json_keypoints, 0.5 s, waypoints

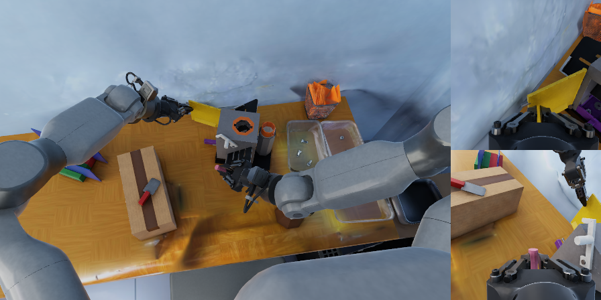R 465 3 124, 55 52 -65, 82 -51 28, 15. L 690 76 133, 39 -59 -70, -83 -55 0, 8. Camera 103 34 990, 44 -6 -90, -13 -99 0
{"right": {"points": [399.3, -59.6, 201.9, 450.5, 12.3, 118.8, 479.2, -5.5, 128.4]}, "left": {"points": [643.0, 146.7, 217.6, 678.4, 68.1, 133.1, 701.5, 83.4, 133.0]}}

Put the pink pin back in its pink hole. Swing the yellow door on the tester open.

{"right": {"points": [395.7, -70.6, 189.7, 452.5, -4.3, 106.8, 468.8, -14.5, 112.2]}, "left": {"points": [642.9, 146.7, 217.6, 678.8, 68.3, 133.1, 701.1, 83.1, 133.0]}}
